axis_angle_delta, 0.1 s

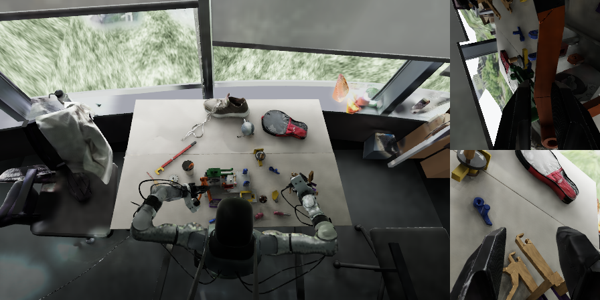R 311 -288 153, 88 18 -44, 39 -79 47, 41. L 213 118 173, 34 -79 -51, -11 51 -85, 15. Camera -92 37 1154, 46 1 -89, 7 -100 2

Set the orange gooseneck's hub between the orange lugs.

right position: -0.2 0.2 0.0; rotation: 0.38 -0.45 0.81 0.3; gripper: 4.0
left position: 0.6 -3.6 1.6; rotation: -0.96 -0.13 0.24 12.9; gripper: 0.0
